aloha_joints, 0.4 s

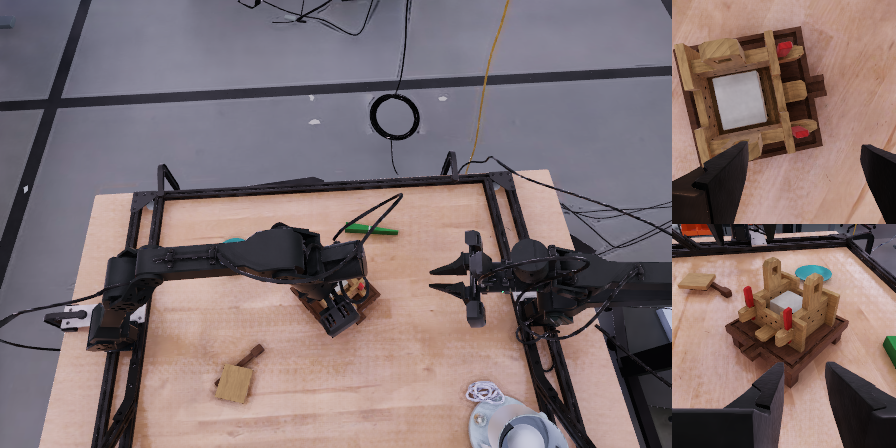R joints -9 29 16 -10 0 0, 42 -208 172, 15 91 -38, 99 -17 0, 20. L joints 2 121 119 -73 -2 -25, 20 1 186, 5 -26 -96, -89 -45 8, 61. Camera -231 -5 996, 44 -1 -90, -6 -100 -1
[0.039, 2.111, 2.080, -1.273, -0.036, -0.444, 0.72, -0.160, 0.511, 0.287, -0.181, 0.002, 0.005, 0.24]

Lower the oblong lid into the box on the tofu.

[-0.163, 1.871, 1.738, -1.161, -0.006, -0.287, 0.97, -0.160, 0.511, 0.287, -0.181, 0.002, 0.005, 0.23]
